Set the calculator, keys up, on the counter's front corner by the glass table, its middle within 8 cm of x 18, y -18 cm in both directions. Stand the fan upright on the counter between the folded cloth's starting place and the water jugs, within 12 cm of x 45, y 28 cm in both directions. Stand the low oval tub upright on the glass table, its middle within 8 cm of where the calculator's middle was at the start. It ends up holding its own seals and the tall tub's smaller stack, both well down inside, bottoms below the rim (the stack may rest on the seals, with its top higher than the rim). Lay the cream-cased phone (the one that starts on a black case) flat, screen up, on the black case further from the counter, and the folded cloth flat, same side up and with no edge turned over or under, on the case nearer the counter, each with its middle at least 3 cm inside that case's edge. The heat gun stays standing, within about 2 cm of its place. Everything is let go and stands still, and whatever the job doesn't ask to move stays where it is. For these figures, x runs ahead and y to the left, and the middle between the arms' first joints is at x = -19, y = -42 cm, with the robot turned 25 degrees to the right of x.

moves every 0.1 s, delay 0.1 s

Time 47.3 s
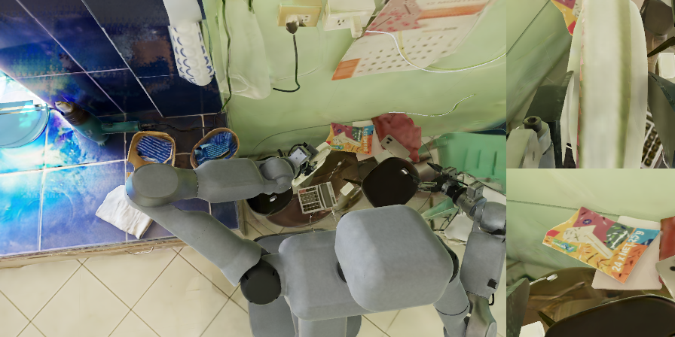C576 R654801327460561568587501550089e652758191 L549779331551576540565497424040e433681281

L458450486499499500490
L458453486
L462458488500498499490
L464463490500496499490e491503436
L470471491500497499490e504480444
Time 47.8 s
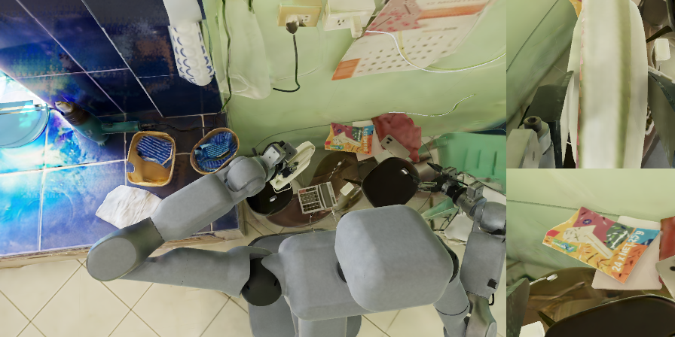C576 R654801327460561568587501550089e652758191 L528756324551577539566495425040e418682244

L472476493500497500490
L473480495500496500490
L475482495500495500490e513481458
L473481495500495500490
L471479494500495499490
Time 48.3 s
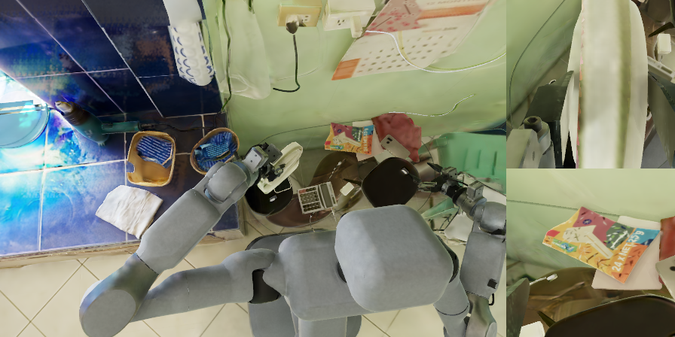C576 R654801327460561568587501550089e652758191 L517745319549577541569495427040e422673220

L465476493500494499490e526482447
L460473491500492500490e533480444
L452470489501490500490
L448468488501490499490
L443467486501488498490e547489446
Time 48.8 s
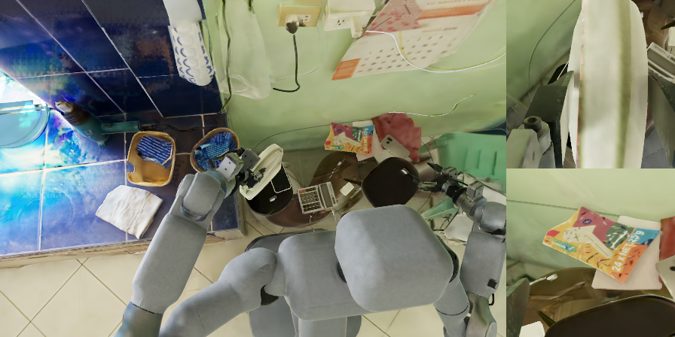C576 R654801327460561568587501550089e652758191 L499733313545577545575495434040e435667195

L438467484501485499490e553486452
L434469483501484499490
L435470483501484499490
L434473484501483499490e546484480
L432475483501482499490e548476487
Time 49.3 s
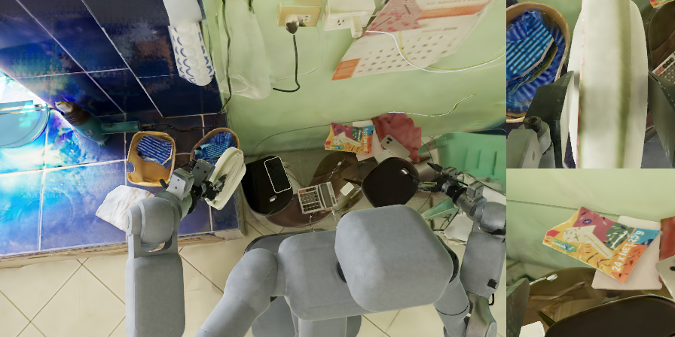C576 R654801327460561568587501550089e652758191 L470719304534577555588495452040e455664174

L429480482500481499490
L430482482501481499490
L430484483502480499490e526480504
L429486483501480499490e526473511
L427492482500479500490
